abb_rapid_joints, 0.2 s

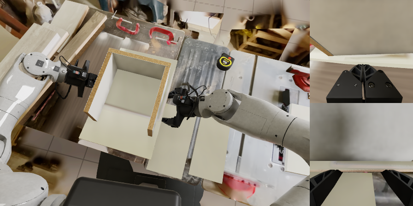R joints -9 -38 -31 -101 57 2 23, 363 -31 27, 8 76 -65, 99 -11 -1, 90. L joints 66 -36 -60 -73 -16 -15 -73, 425 237 31, 13 -76 -64, -98 0 -21, 0. Camera 107 -28 801, 33 5 -94, 15 -99 0
T_ROB_R: MoveAbsJ [-8.9,-37.8,-30.9,-101.4,56.9,2.3,22.6], vmax, fine, tool0;
T_ROB_R: g_MoveTo 89.5;
T_ROB_L: MoveAbsJ [66.0,-36.3,-59.9,-73.4,-15.7,-15.1,-72.8], vmax, fine, tool0;
T_ROB_L: g_MoveTo 0.0;

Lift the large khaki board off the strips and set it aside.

T_ROB_R: MoveAbsJ [-9.2,-40.6,-29.4,-101.3,58.2,2.1,21.1], vmax, fine, tool0;
T_ROB_R: g_MoveTo 89.4;
T_ROB_L: MoveAbsJ [65.2,-36.0,-60.1,-71.7,-16.7,-16.8,-73.6], vmax, fine, tool0;
